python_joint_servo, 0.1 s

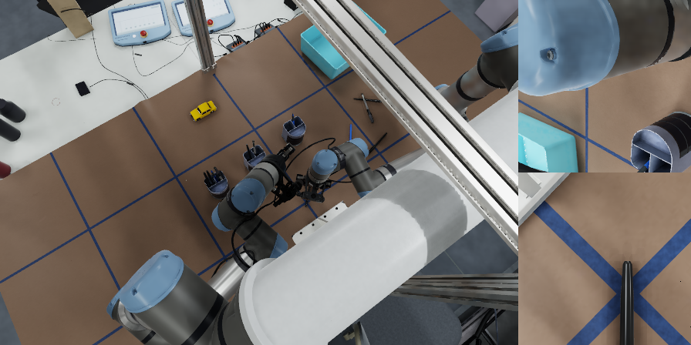R joints 12 -55 103 -93 98 -52, 242 -48 40, 0 0 -100, 73 68 0, 32. L joints -23 -113 -131 -118 -93 89, 336 39 363, 33 -67 -67, 1 71 -70, 32. Camera 61 329 1361, 25 -17 -95, -56 -83 0
right.servo_j([0.213, -0.963, 1.794, -1.627, 1.703, -0.910])
right.gripper.move(0.032)
left.servo_j([-0.404, -1.966, -2.292, -2.061, -1.625, 1.561])
left.gripper.move(0.032)

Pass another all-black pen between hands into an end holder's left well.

right.servo_j([0.208, -0.959, 1.774, -1.609, 1.699, -0.907])
